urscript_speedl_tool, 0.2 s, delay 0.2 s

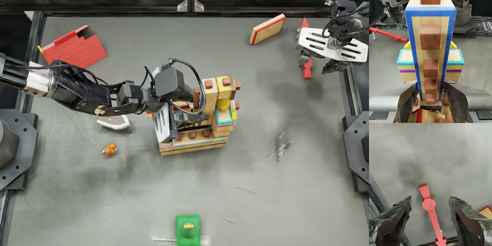R 315 756 462, -5 99 14, -96 -8 25, 49. L 38 700 325, 89 44 13, 14 0 -99, 31. Camera 839, 0 92 38, 100 0 0

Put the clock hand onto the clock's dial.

speedl(in_tool([-0.034, -0.007, -0.008, 0.01, -0.22, -0.31]), a=5) # right
rq_move(21) # right
speedl(in_tool([0.000, 0.000, 0.000, 0.00, 0.00, 0.00]), a=5) # left
rq_move(255) # left
